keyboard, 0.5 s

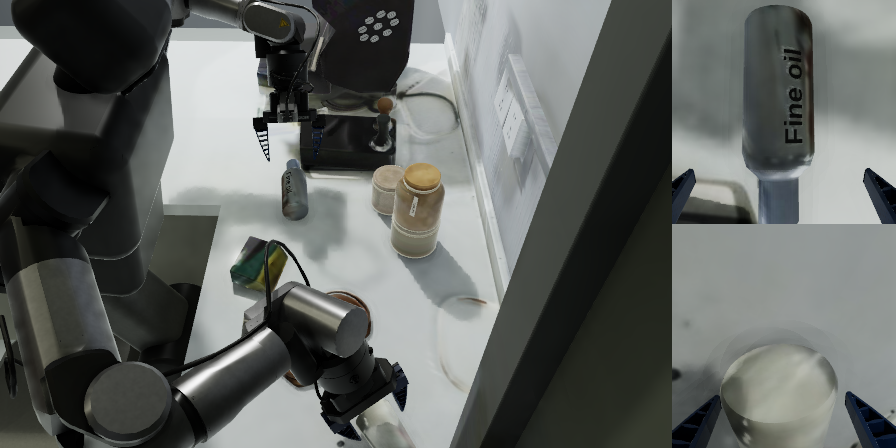R 69 871 405, 32 94 -6, 84 -26 47, 78. L -102 825 1018, 4 87 -50, -100 -1 -9, 100. Camera 912, 0 72 70, 100 0 0

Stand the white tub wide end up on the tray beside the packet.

R> d3 f7 s1 x36
